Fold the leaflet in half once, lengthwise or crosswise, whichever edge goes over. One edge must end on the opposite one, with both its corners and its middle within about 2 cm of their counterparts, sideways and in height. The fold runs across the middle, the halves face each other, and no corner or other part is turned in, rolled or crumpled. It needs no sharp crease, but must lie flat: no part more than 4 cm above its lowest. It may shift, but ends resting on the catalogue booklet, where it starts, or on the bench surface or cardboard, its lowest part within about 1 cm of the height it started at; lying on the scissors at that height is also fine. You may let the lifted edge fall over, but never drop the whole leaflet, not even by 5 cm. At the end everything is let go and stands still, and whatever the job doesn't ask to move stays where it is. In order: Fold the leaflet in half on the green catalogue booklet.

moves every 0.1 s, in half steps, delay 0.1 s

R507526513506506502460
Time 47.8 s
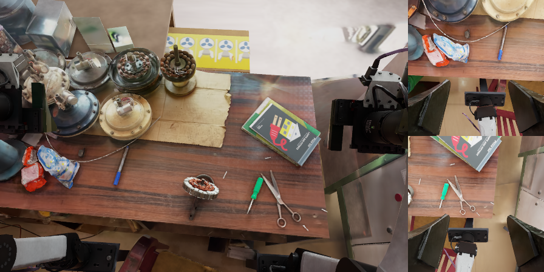C565 R587627308503588548600501493087 L409627319502588548600499497087

R516552527512514501460
R521566539516518503460
R528556550528524500479
R533546560536526499485
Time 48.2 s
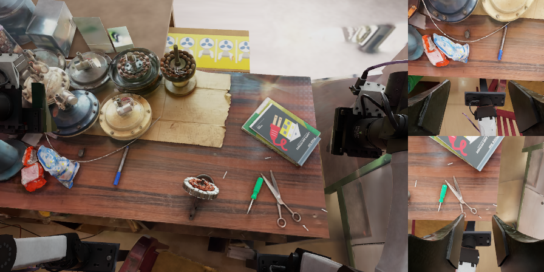C565 R588639310503589546599503489036 L409627319502588548600499497087

R533546560538528499500
R535544562540530499500
R537544563540532499500
R539542563540532497500
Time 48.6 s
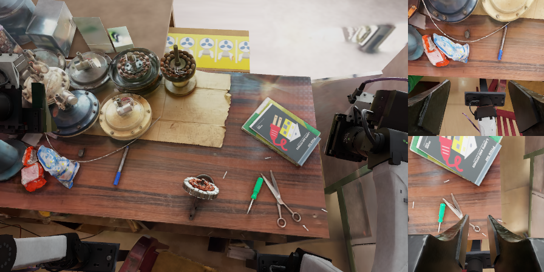C565 R590653315506584554598506479028 L409627319502588548600499497087

R541540565542534497500
R541538565544536497500
R541528559542536495500
R543526559546538494500
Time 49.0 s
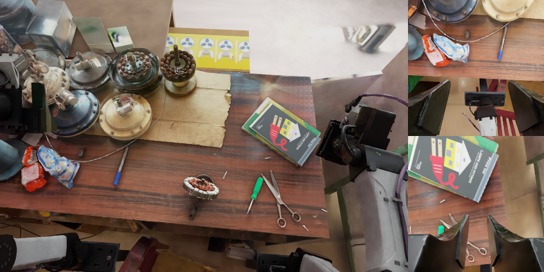C565 R593667321513578561594511467028 L409627319502588548600499497087

R543526561548542494500
R536514551542536495500
R536514553544538497500
R534514556546538496500
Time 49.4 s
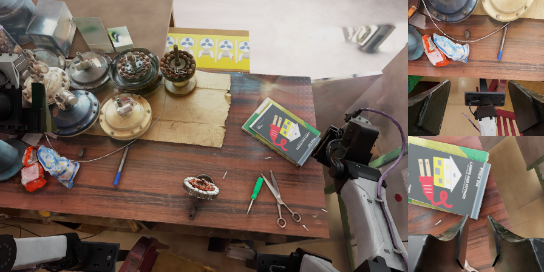C565 R597676325523569568587516454028 L409627319502588548600499497087

R527520544538532497500
R521516540536532497500
R521500540538530497500
R521500537536530497500
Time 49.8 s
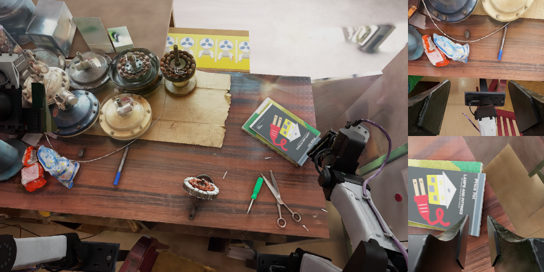C565 R599684328533561572580523444028 L409627319502588548600499497087

R518498529532526498500
R518494527530524498500
R514490523528522498500
R514492521526522498500
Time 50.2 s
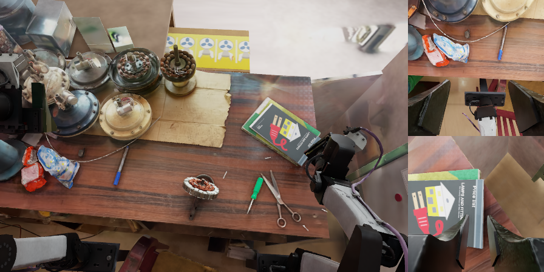C565 R601688330540554574574529439028 L409627319502588548600499497087

R511494517524522498500
R511496515524522498500
R511496513522520498500
R511490511520516498500
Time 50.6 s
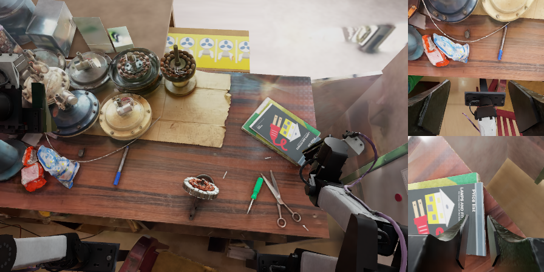C565 R601690331546549574569533435028 L409627319502588548600499497087

R511484511516512497500
R509480511514508497500
R507484510510506497500
R504488506508506497500
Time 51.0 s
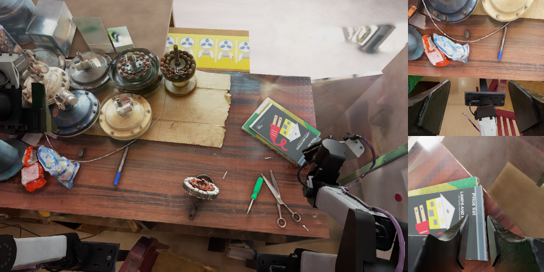C565 R602690331548546575567536435028 L409627319502588548600499497087

R504492506506506498500
R502494504504504498500
R502496502
hold
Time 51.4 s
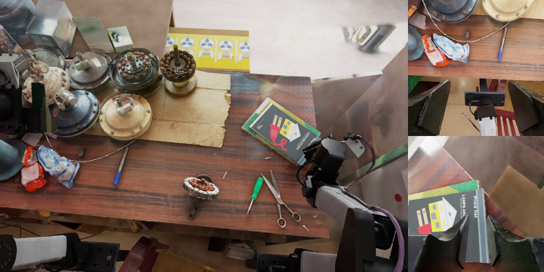C565 R602689332550544575566537434028 L409627319502588548600499497087

hold
hold
hold
R496518500
R494532500500502500500
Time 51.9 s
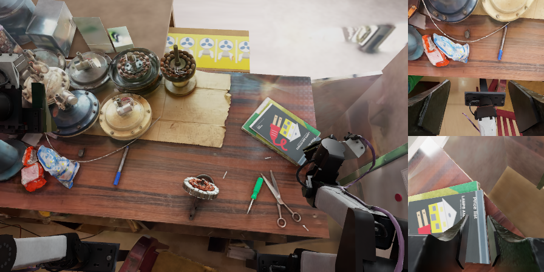C565 R602689332551543574565537434028 L409627319502588548600499497087

R492540501
R496532500
R500518506
R502512506506502500500
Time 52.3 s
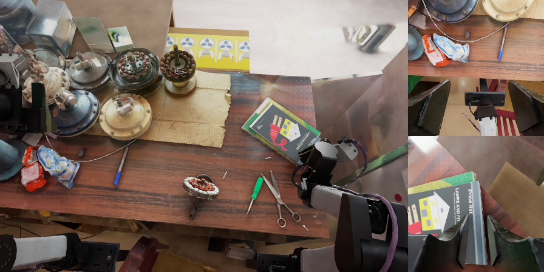C565 R601695332551545573565536433028 L409627319502588548600499497087

R502508504
R500508504
R500510504
R500516502
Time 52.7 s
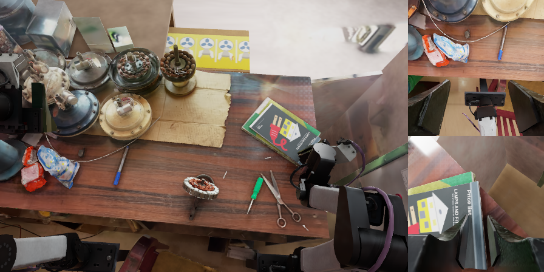C565 R601697332551544574565537433028 L409627319502588548600499497087

R498520500
R498514500
R498514498
R498514494
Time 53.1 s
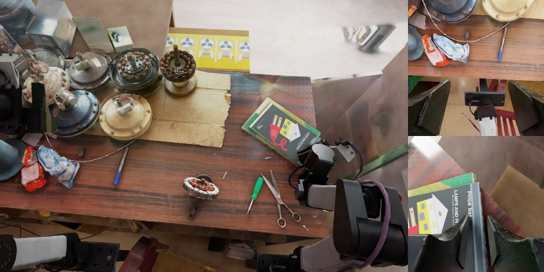C565 R601698333552541575564538434028 L409627319502588548600499497087

R498514494
R497514492
R497514492
R498514494
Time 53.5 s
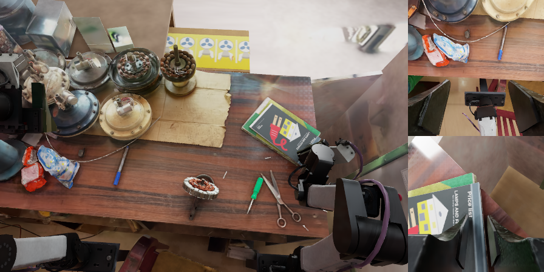C565 R601698333552541575564538434028 L409627319502588548600499497087

R498514494
R498512494
R497512492
R497512492
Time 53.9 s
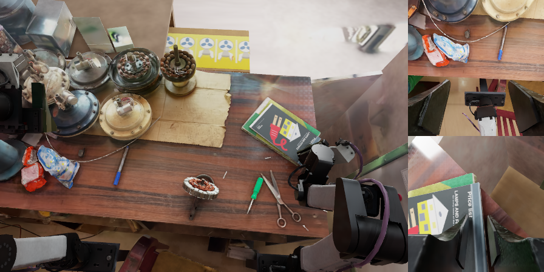C565 R601698333552541575564539434028 L409627319502588548600499497087

R497512492
R498512494
R498512494
R498510494
R498510494
R498510494
R498510494
R498510494
R500508496
R500508496
R498508496
R498508496
R500508496
R500506496
R500506496
R500506496
R500506496
R500506496
R500506496
R500506496
R500506496
R500504496
R500504496
R500504496
R500504496
R500510496
R500516496
R500516496
R500516496
R500516494
R500516494
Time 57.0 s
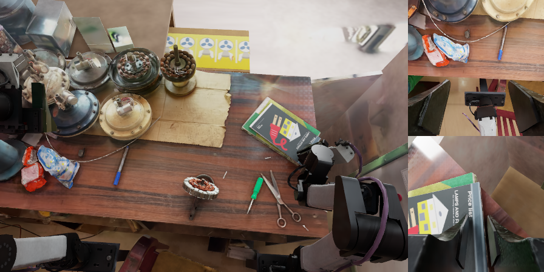C565 R601698334552540575564539434028 L409627319502588548600499497087

R499516492
R499516492
R499516492
R499516492
R499516492
R499516492
R499514492
R499516492
R499516492
R499516492
R499516492494500500472
R499516492494500500472
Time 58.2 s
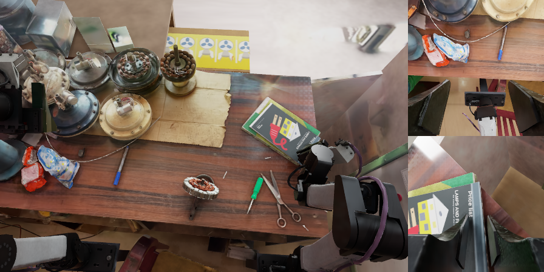C565 R601698334552540576564540435024 L409627319502588548600499497087

R499518488492500501480
R497520490492500501482
R497518490492498501483
R497518490492498501484
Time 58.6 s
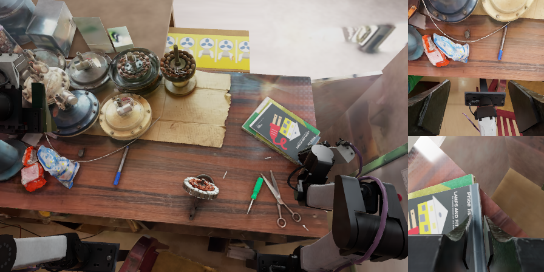C565 R602698334553539575564540434017 L409627319502588548600499497087

R497518490492498501490
R497520490492498501490
R497502492492498501490
R497484492490498501487
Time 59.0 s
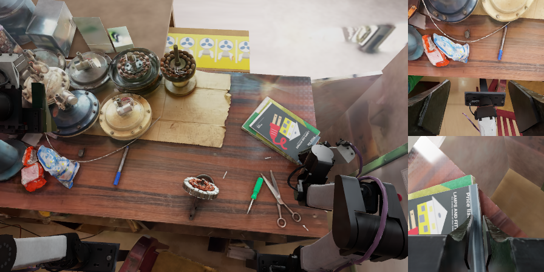C565 R602698334554539575564540434014 L409627319502588548600499497087

R498466494488498499487
R500452496488498495488
R500434504487498487490
R499416514486498477490
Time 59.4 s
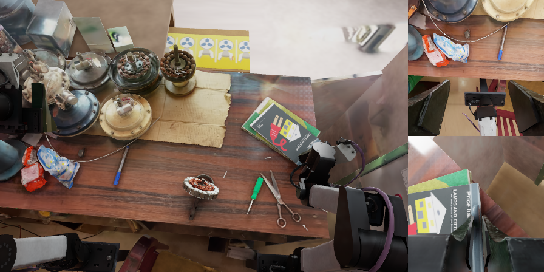C565 R601697331552547571564534431012 L409627319502588548600499497087

R500404522486498469490
R506392532487498461490
R511382541491498457490
R514376547494496454490
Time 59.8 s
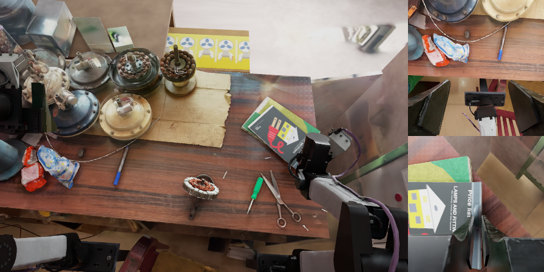C565 R598695329553557563571512430011 L409627319502588548600499497087

R512374553498496454490
R512374555498494454490
R507378560500494454490
R503386562500492454490
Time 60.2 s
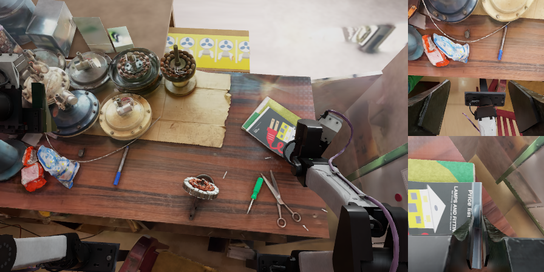C565 R597688332558557558576487436011 L409627319502588548600499497087

R502402558503494460490
R504410554510498467490
R506414552516500473490
R504414554520500476490
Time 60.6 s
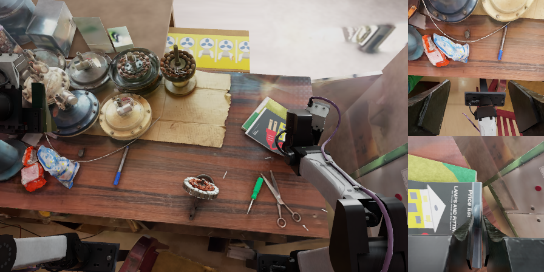C565 R595684335562555556577467446011 L409627319502588548600499497087

R502412556520500476490
R502414554525502482490
R504416552529504486490
R506418548533506491490
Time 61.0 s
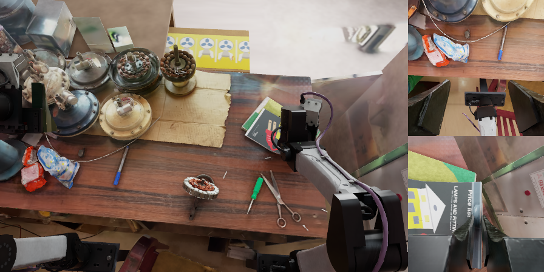C565 R594683336564554554576458451011 L409627319502588548600499497087

R506420548534506493490
R506420548536506493490
R506420548536506493490
R505426544534506495490
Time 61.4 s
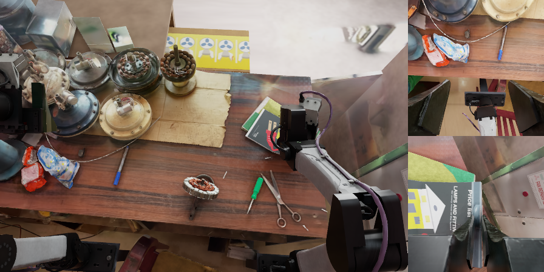C565 R594682337565553555576456451011 L409627319502588548600499497087

R505438538532506498490
R502450532528504500490
R502460526524502500490
R500468522520500502490
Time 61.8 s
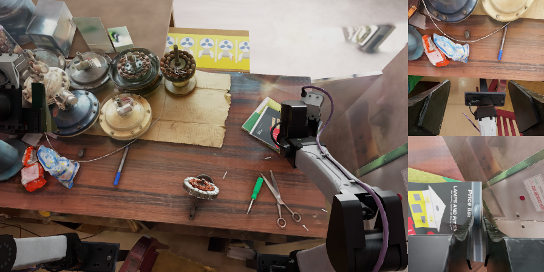C565 R595677340568547556573457447011 L409627319502588548600499497087

R497474516516500503490
R499484510510500501490
R498494506
hold
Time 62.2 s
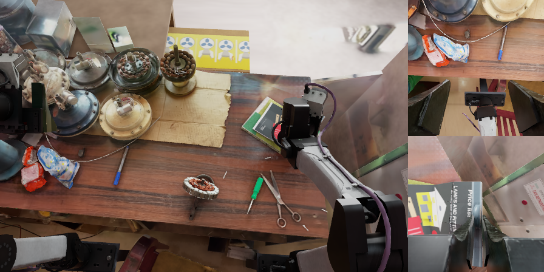C565 R595673342568543560573462444011 L409627319502588548600499497087

R498504500
R500504500
R500504500
R498504500
R500506498
R500506498
R500506498
R500506498
R487502509489494489490
R476496522480490475490
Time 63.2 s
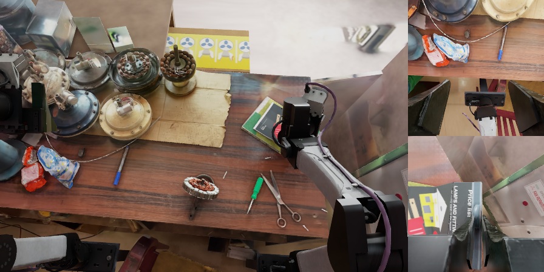C565 R595672342568542560573462443011 L409627319502588548600499497087

R462496533471486464490
R460506533465486457490
R464516527462488453490
R464516525462490451490
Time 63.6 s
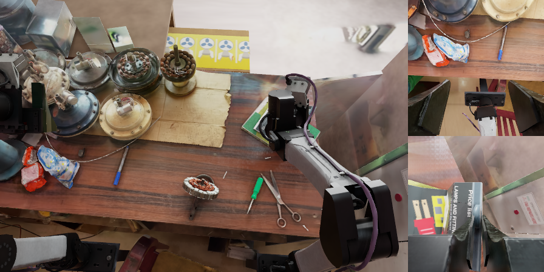C565 R587670349569537562571448453011 L409627319502588548600499497087

R462516525464490449490
R460516527466490448490
R462518523466492448490
R462520523468494446490
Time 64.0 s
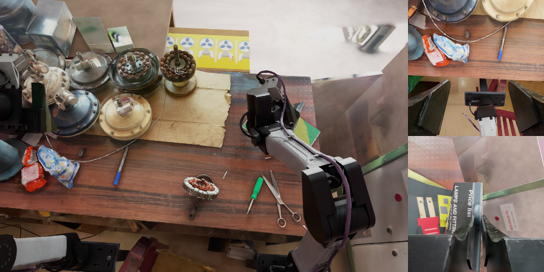C565 R580672354572530562559426467010 L409627319502588548600499497087

R463522521468498446490
R465524519468500446490
R467528517468502446490
R469530512470502444490
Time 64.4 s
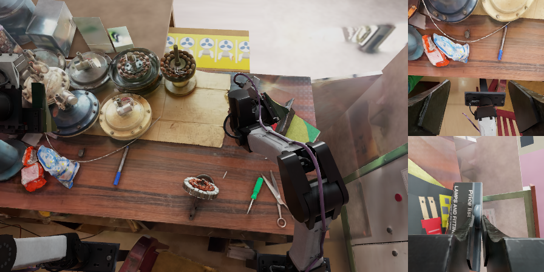C565 R573675359576520561540411480010 L409627319502588548600499497087

R471532510470504448490
R477530508472504454490
R481524508477504460490
R490516503484504471490
